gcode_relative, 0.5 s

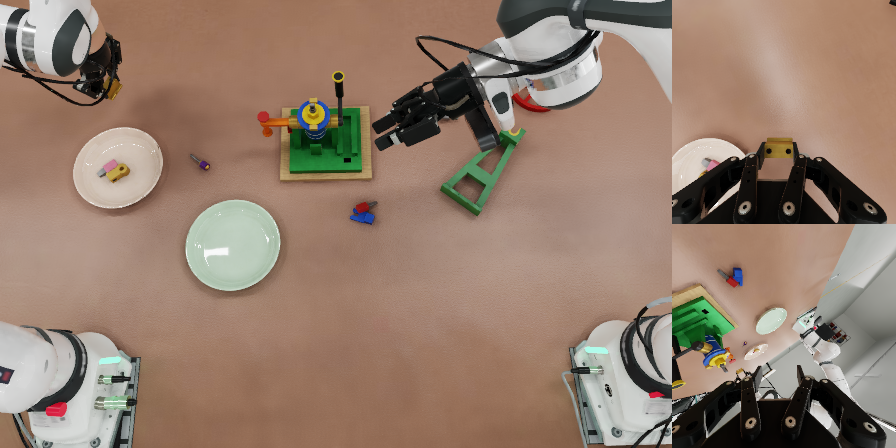R 352 -55 283, -29 86 -41, -82 0 57, 60. L 606 527 81, 7 16 -98, 90 -43 0, 45. Camera -66 13 1039, 33 1 -94, -2 -100 -2

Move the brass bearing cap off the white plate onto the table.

T1 G91 G1 X0.0 Y0.0 Z0.0 A0.0 B0.0 C0.0 S59.6
T2 G91 G1 X-0.1 Y0.0 Z-36.4 A-0.1 B-0.1 C0.3 S5.0
